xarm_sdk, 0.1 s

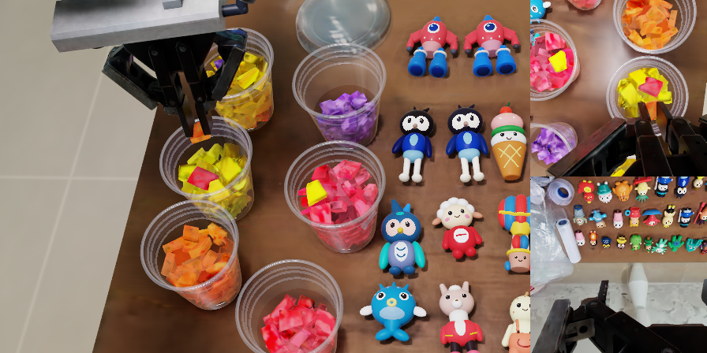R 346 -365 401, 48 -2 -88, 0 100 -2, 88. L 450 252 127, -30 -4 -95, -13 99 0, 14. Camera 9 -16 754, 50 25 -83, 14 -97 -21
right.set_servo_cartesian([345.7, -365.2, 400.8, -178.8, 28.8, -179.4])
right.set_gripper_position(848)
left.set_servo_cartesian([450.1, 252.2, 126.7, -179.9, -17.4, -172.3])
left.set_gripper_position(136)

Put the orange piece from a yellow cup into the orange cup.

right.set_gripper_position(849)
left.set_servo_cartesian([448.3, 253.2, 130.9, -179.8, -17.2, -172.3])
left.set_gripper_position(0)
